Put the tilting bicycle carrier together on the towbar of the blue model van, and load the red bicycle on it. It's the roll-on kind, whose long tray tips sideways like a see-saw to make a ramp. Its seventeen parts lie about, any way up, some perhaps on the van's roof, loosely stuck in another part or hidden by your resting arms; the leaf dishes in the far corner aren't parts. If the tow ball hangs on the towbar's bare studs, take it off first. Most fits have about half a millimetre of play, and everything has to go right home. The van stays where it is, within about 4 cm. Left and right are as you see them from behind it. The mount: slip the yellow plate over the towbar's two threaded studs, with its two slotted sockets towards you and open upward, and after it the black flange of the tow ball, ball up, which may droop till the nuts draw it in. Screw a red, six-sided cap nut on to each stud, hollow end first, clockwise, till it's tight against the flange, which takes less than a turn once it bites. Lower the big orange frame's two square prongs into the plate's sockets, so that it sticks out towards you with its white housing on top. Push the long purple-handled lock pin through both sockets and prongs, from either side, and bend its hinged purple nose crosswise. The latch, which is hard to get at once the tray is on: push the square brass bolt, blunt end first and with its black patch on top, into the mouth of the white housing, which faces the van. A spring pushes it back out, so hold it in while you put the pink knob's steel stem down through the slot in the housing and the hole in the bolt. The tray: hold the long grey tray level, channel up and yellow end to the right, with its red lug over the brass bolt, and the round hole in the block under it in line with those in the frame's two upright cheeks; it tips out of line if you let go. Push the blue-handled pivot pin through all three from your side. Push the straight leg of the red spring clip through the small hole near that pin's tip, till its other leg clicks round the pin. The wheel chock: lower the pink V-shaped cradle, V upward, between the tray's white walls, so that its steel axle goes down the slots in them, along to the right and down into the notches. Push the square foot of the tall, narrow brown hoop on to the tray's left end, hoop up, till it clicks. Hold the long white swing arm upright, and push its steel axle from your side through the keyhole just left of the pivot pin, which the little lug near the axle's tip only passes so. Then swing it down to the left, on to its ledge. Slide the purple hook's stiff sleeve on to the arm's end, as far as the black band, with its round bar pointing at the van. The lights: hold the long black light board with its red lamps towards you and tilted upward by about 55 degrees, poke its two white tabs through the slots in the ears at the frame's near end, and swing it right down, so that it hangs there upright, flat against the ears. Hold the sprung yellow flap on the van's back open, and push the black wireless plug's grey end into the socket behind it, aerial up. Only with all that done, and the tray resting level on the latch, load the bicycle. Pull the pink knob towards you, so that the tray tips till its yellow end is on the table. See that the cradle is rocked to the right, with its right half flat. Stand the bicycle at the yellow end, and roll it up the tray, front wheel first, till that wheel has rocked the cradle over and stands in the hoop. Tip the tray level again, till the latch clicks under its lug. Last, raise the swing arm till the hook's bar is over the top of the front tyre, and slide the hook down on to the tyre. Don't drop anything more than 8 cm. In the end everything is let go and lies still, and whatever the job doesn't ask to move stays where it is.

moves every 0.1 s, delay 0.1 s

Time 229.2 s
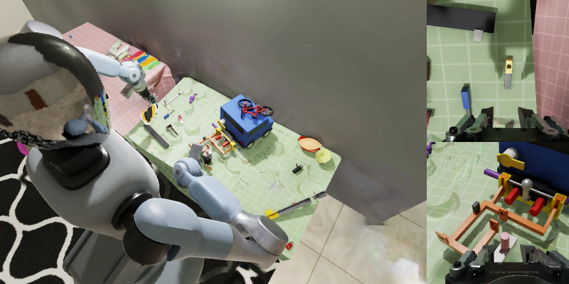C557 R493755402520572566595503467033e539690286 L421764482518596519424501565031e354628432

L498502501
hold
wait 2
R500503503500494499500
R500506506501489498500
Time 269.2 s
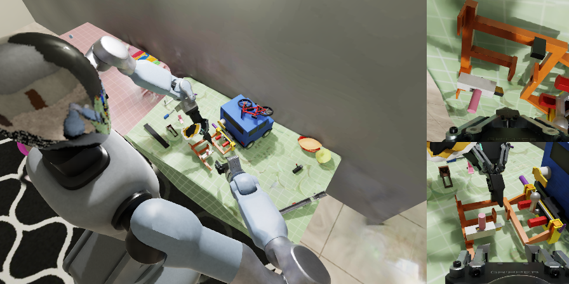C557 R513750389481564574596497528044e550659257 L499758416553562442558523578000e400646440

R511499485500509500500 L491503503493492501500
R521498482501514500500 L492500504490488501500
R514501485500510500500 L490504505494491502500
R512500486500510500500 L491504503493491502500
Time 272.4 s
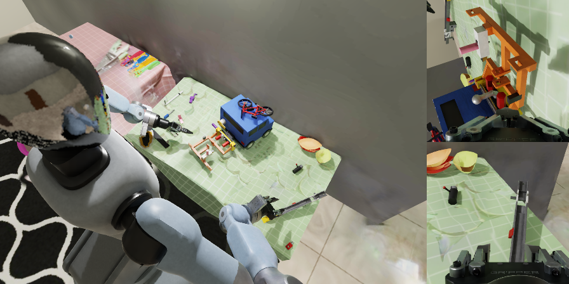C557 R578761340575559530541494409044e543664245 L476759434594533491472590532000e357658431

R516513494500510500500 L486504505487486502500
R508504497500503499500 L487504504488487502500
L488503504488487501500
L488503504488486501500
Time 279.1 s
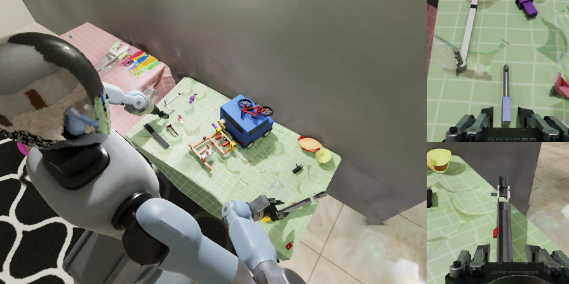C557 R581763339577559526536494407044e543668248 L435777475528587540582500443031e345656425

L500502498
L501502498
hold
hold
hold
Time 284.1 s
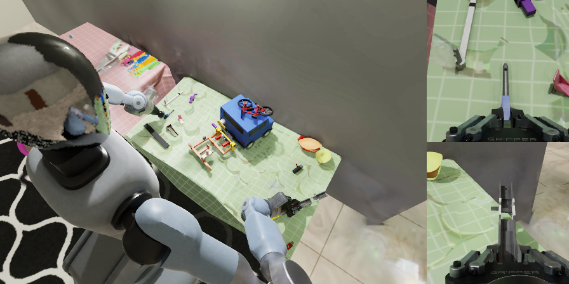C557 R600768345577558526536495407023e544668251 L435775474528588539582500442009e344654424

R470461503499483501490 L516462469501504498492
R466468505499483501490 L521471461500505498492
R468476510500486501490 L521480466500505499492
R470478512500487501490 L521485468500504499492
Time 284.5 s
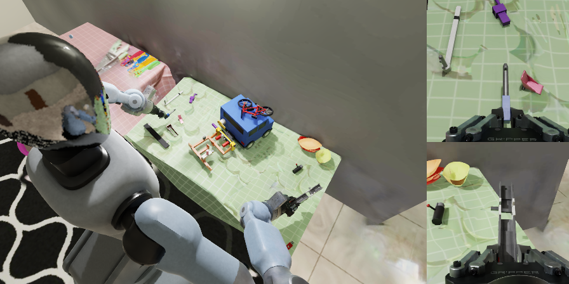C557 R588755347569559541555494417024e544658242 L441764462531587539578500438009e341651423

R482485506500492500490 L515490480
R481486509500492500490 L516492478500503499492
R476485513499489501490 L518491475501503500492
R473481515500487501490 L523490467500505499492
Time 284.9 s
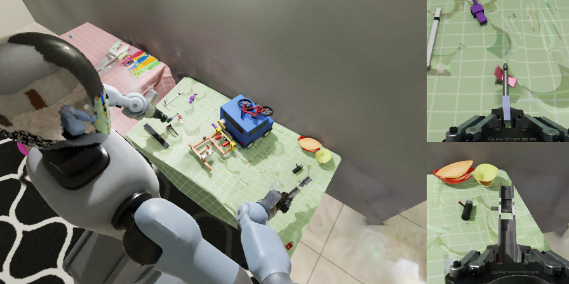C557 R579749351561561551568493427024e543652238 L448760451533586538576500434009e343652424

R482486510501492500490 L516493478500503499492
R482488510500492500490 L514494479500503499492
R476487515499489500490 L518494473500503499492
R474483518500488500490 L522494467500504499492
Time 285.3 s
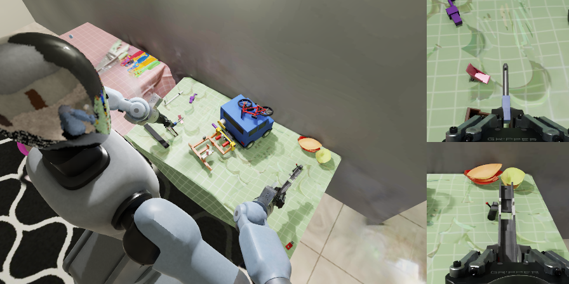C557 R570744355553562558578493437024e542649236 L455757441535586537573500431009e346655426

R482488513500492501490 L515496477500503500492
R483489513500492500490 L514497478500503500492
R477487517500489500490 L518497474500503499492
R473486520500487500490 L523497466500504499492
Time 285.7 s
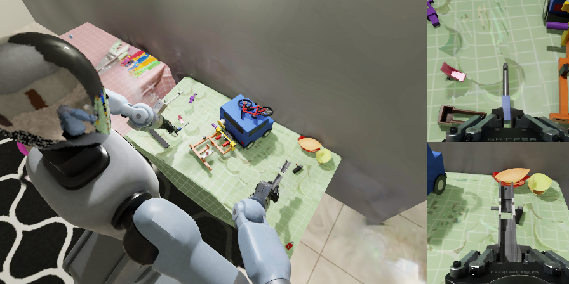C557 R563741360545563563585493447024e541647235 L460756433537586536570499429009e351659427

R484489514500492500490 L514498478500503500492
R484490514500492500490 L515499477500504499492
R478490519500489500490 L517501475500503500492
R474488522500488500490 L522501466499504500492
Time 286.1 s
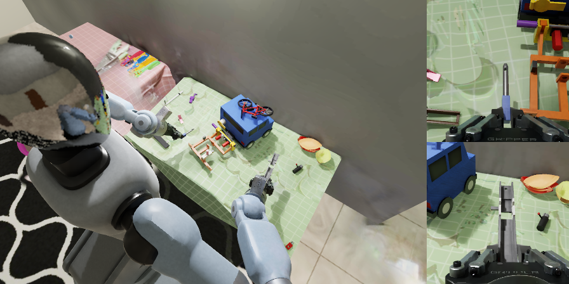C557 R555738366535564568591492460024e542647235 L467756423539585535567500426009e358664429

R483490516500492500490 L515500478
R482491517501491500490 L515504479500503499492
R476492522500488500490 L519507477501503500492
R474491524500487501490 L520509472500504500492
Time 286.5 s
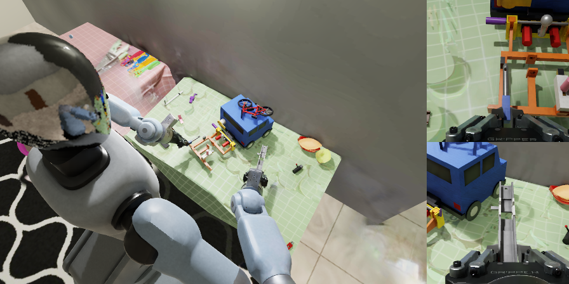C557 R544735374522565573597493477024e543649238 L476758412541585533563500422009e367672430

R476491525500487500490 L516512482500503499492e516518496
R477493525500487500490 L509516492
R477494524500488500490 L507516495500501501492
R478496524500488500490 L505514497
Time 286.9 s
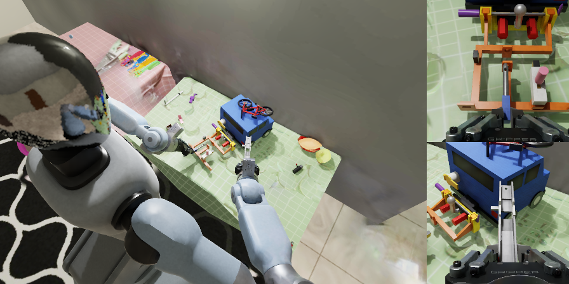C557 R535734382509566574600494493024e546652243 L480763408542585532561500421009e372677429

R476497526500487500490 L501514499
R479497525499488500490 L499514500
R479499525499488500490 L499508500
R478501526500487500490 L499502499
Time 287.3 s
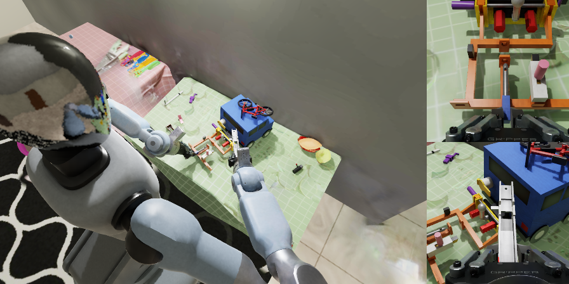C557 R524733392494567574599495512024e549656252 L480768408542585532561500421009e374679428

R479503524500488500490 L501499500
R480506524499488500490
R479508525499487500490
R481509524499488500490
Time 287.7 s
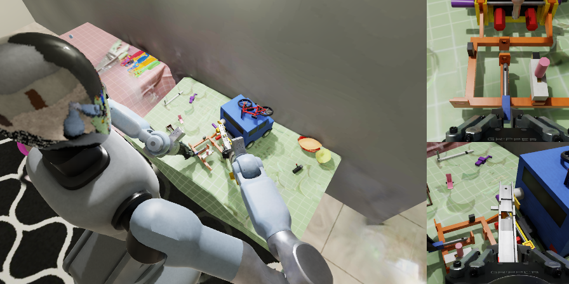C557 R514736402479568570595496532024e552660265 L480768408542585532561500421009e374679428

R482512523499488500490
R482515524499488500490e505500539
R484515522499489500490e504499538
R488518519499489500490
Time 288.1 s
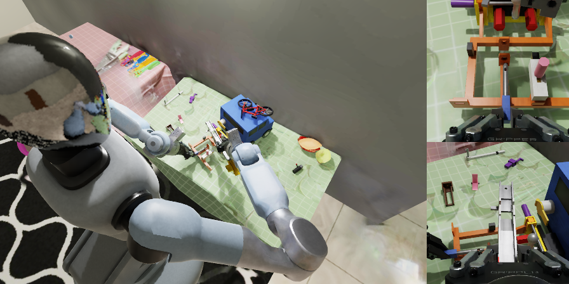C557 R505741411467569564588498548024e553662279 L480768408542585532561500421009e374679428

R491520517499489500490
R493519514499491499490
R496514512500494499490
R497508507500496500490
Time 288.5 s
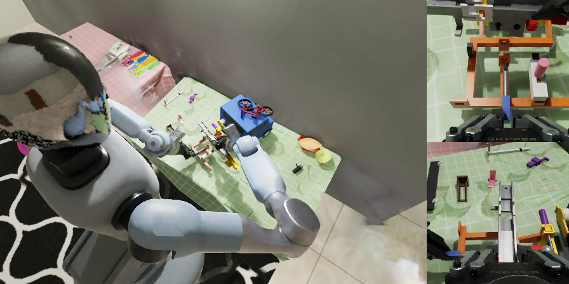C557 R501748417458570558580498560024e553663290 L480768408542585532561500421009e374679428

R500509503
R500509502
R498510501500499500490
R498509501
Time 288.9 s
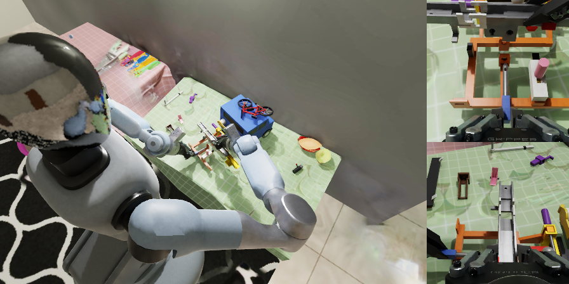C557 R500751418457570557579498561024e552665293 L480767408542585532561500421009e374679428

R499507501
R499506500500499500490
R498506500
R498507500
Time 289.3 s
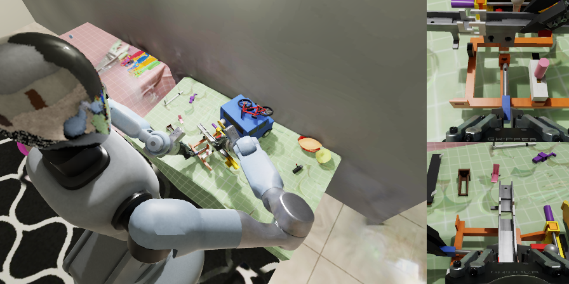C557 R500754419457570557579498562024e552666294 L480767408542585532561500421009e374679428

R498505500
R499503500
hold
hold
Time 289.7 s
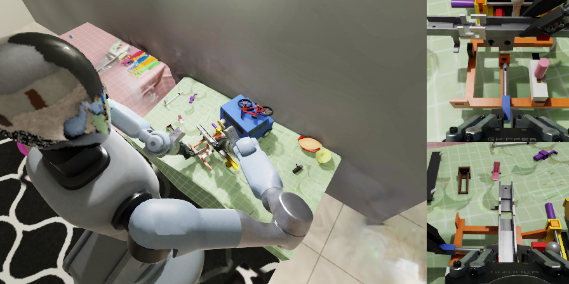C557 R500755419457570557579498562024e551666295 L480767408542585532561500421009e374679428

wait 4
R499500501500499500490
R499501501
R500505501
R501508501
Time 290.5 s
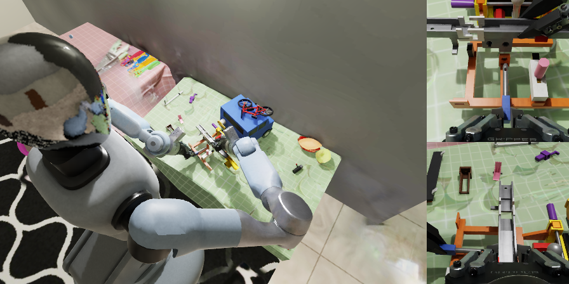C557 R500756419456570557578498563024e551667295 L480767408542585532561500421009e374679428

R500511500
R500511499
R500507499
R500506500
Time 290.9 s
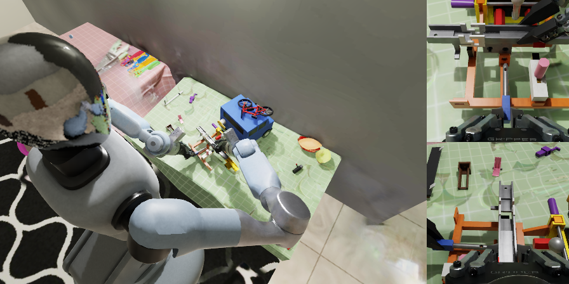C557 R500760419456570557578498563024e551668296 L480767408542585532561500421009e374679428

R499506501
R500507500
R500506500
R500506500
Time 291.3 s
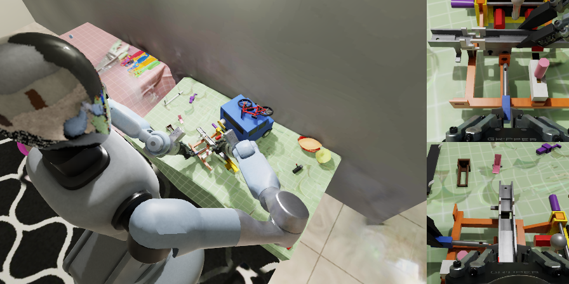C557 R500762419456570557578498563024e550669297 L480767408542585532561500421009e374679428

R500506500
R500505500
R500503500
hold
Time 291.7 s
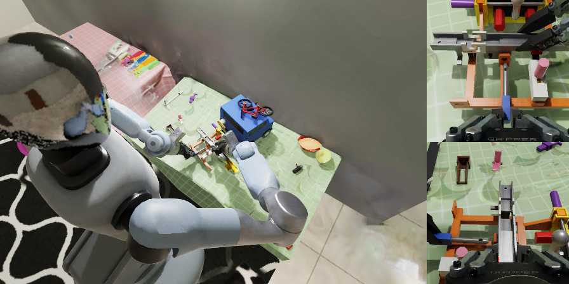C557 R500763419456570557578498563024e550670297 L480767408542585532561500421009e374679428

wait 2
L501501501500500499492
L503501503501499498492
L503502504
L502503503
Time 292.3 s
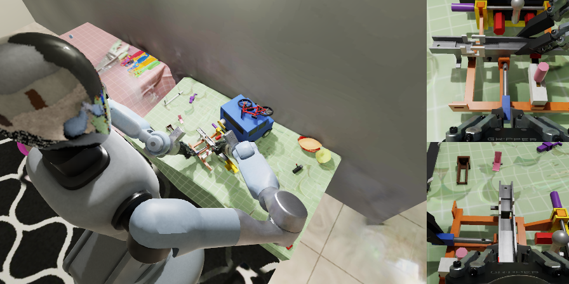C557 R500763419456570557578498563024e550670297 L481767409543584533562499421009e374679428

L502502503
L503501503
L504500503
L504500503
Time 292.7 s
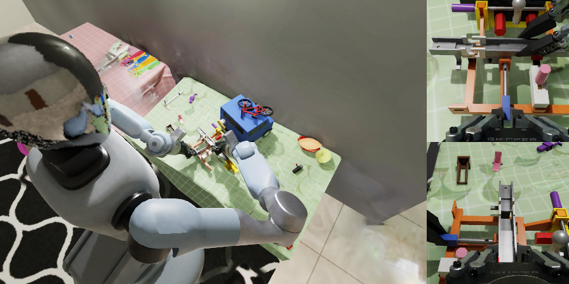C557 R500763419456570557578498563024e550670297 L482768409543584533562500421009e375679428

L502501502
hold
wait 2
L502500502
L504500503
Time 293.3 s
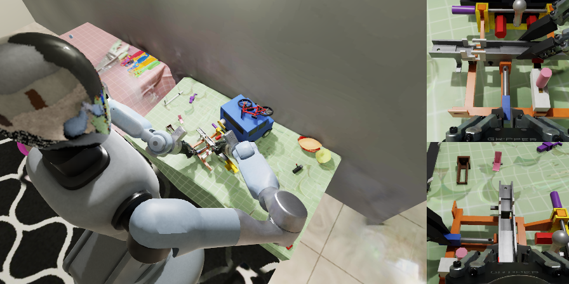C557 R500763419456570557578498563023e550670297 L483768410543584533562500421009e375679428

L504500503
L504501503
L504501503
L504500503
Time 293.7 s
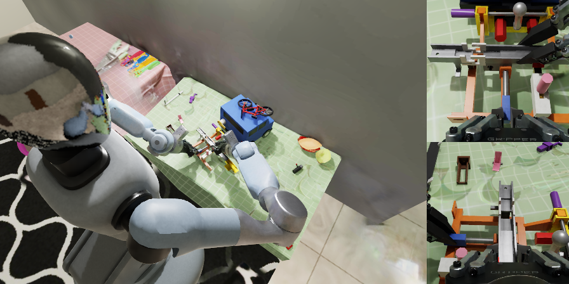C557 R500763419456570557578498563023e550670297 L485768412543584533562500421009e376679428

L504500503
L504500503
L503501502
hold
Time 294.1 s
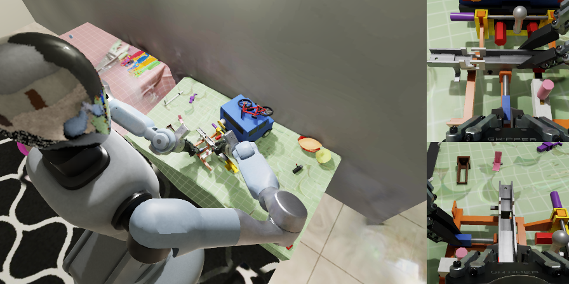C557 R500763419456570557578498563023e550670297 L486768413543584533562500421009e377679428

hold
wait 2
R500500500500500499514
R500500500500500499506
hold
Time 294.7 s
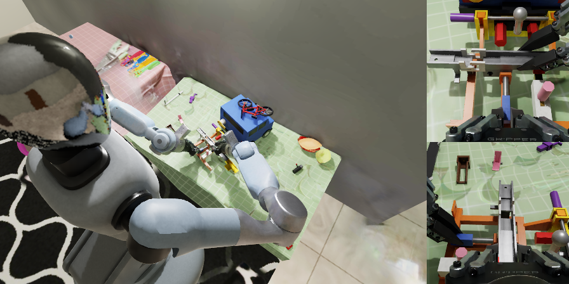C557 R500764419457570557578497562030e550670297 L486768413543584533562500421009e377679428

R498499499
R498499500
R498499500
R498499500
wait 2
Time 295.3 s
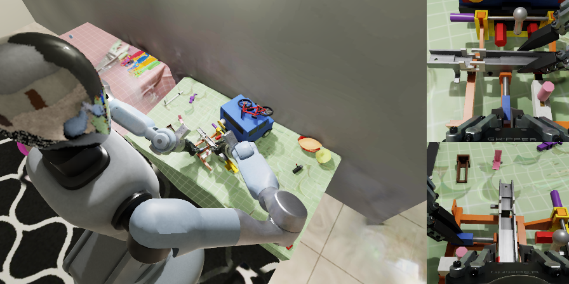C557 R500764419457570557578498563029e550670297 L486768413543584533562500421009e377679428

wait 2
L502500501
L503500502
L504500503
L505500503
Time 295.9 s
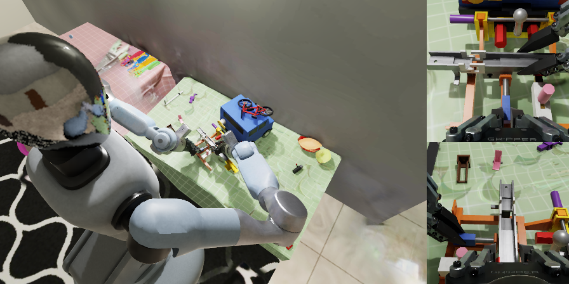C557 R500763419457570557578497563029e550670297 L487768413543584533562500421009e378679429

L505499504
L505499503
L505500503
L505500504
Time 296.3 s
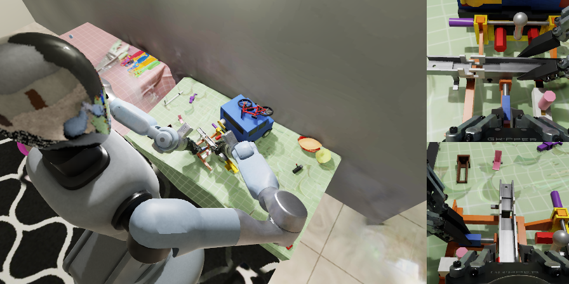C557 R500763419457570557578497563029e550670297 L489768415543584533562500421009e379679429

L505499504
L505499504
L505499504
L505499504
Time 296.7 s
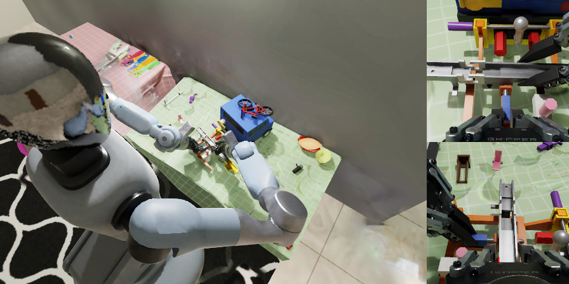C557 R500763419457570557578497563029e550670297 L491768416543584533562500421009e380679429

L505499504
L505499504
L504499503
L502499501
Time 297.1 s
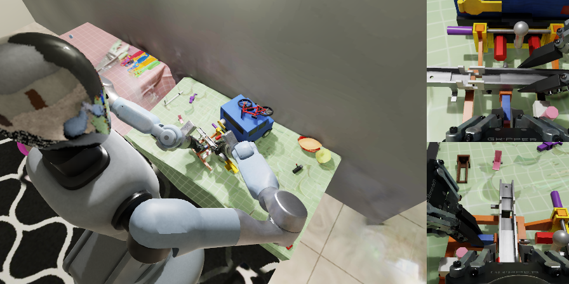C557 R500763419457570557578497563029e550670297 L492768417543584533562500421009e381679429

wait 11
L501499501501500500514
L501499501501500500508
L501499501501500500505
L499499502
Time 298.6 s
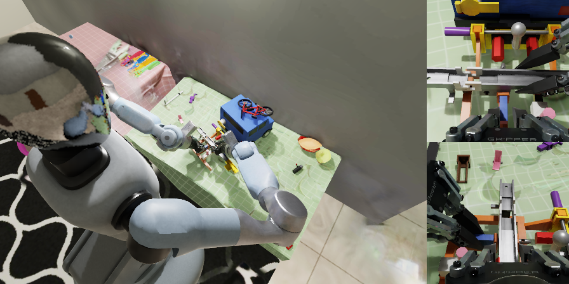C557 R500763419457570557578497563029e550670297 L492768417543584533561500421017e382680429

L499500502
hold
hold
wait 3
L500500500500500500483
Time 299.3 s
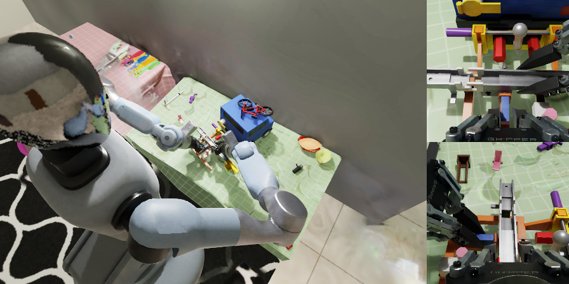C557 R500763419457570557578497563029e550670297 L492768417543584534562500421017e382680429

L500500500500500500483
L501500500500500499492
L501500500500500499492
L500499499499501500492
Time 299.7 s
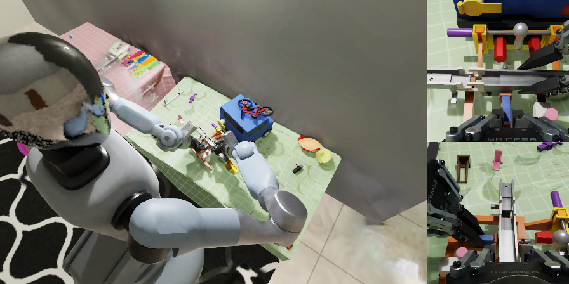C557 R500763419457570557578497563029e550670297 L492768417543584534562500421009e382680429

L500499500
hold
L500500500502500501492
L500500500504500503492
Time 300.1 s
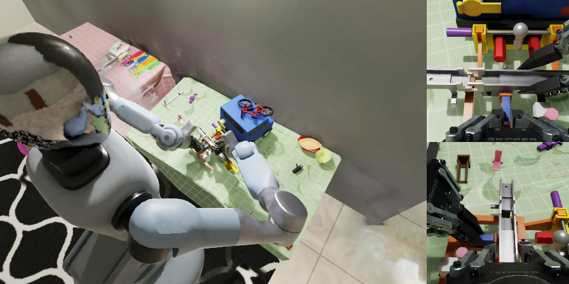C557 R500763419457570557578497563029e550670297 L492768417543584534561501421009e383680429

L500500500506500505492
L500500500508500506492
L501500500508500506492
L500500500508501506492
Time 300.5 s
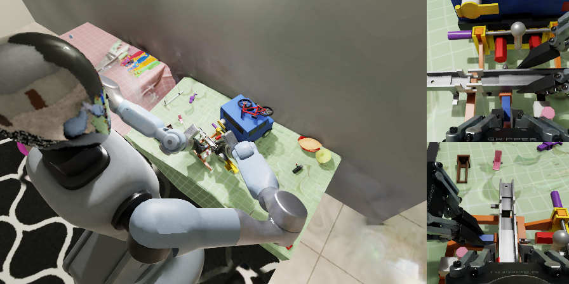C557 R500763419457570557578497563029e550670297 L492768417536583543561513422009e388682428

L500500500507501505492
L500500500505500504492
L501500500503500502492
hold
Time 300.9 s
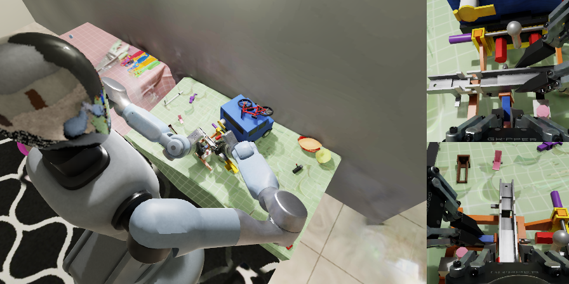C557 R500763419457570557578497563029e550670297 L492768418532582548560522423009e394684427

hold
hold
L500500500500501501514
L500500500500501501506
hold
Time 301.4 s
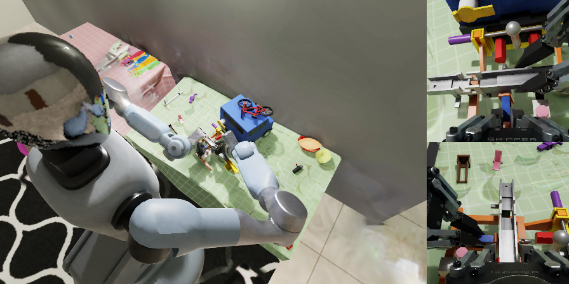C557 R500763419457570557578497563029e550670297 L492768418532581548560523423016e394684427

hold
hold
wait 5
R504493495500500500510 L497492495
R508487490500500500510 L493483491
